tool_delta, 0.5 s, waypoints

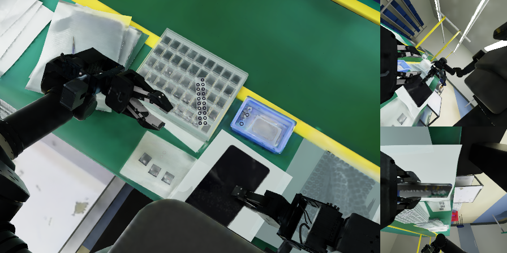R 127 835 23, -64 69 33, -55 -72 43, 40. L -59 674 185, 82 0 -57, -40 70 -59, 40. Camera 899, 0 97 23, 100 0 0

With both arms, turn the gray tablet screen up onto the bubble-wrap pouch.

R500462501501500501501 L500500500
